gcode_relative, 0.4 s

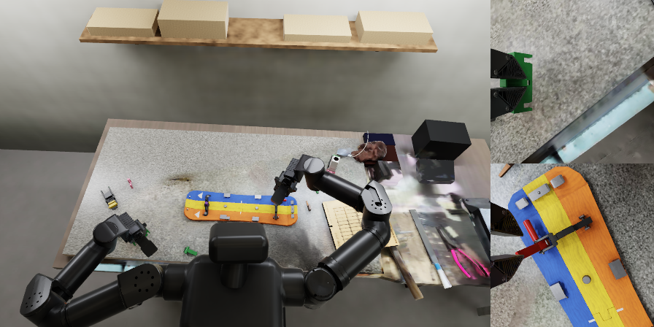R 470 -174 108, 13 9 -99, 46 88 14, 23. L 248 446 64, 16 17 -97, -75 66 -1, 10. Camera -151 -37 1344, 53 2 -85, 5 -100 0

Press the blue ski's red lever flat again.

T1 G91 G1 X0.7 Y3.9 Z-1.9 A-3.7 B-3.2 C8.3 S23.8
T2 G91 G1 X0.0 Y0.0 Z0.0 A0.0 B0.0 C0.0 S0.0
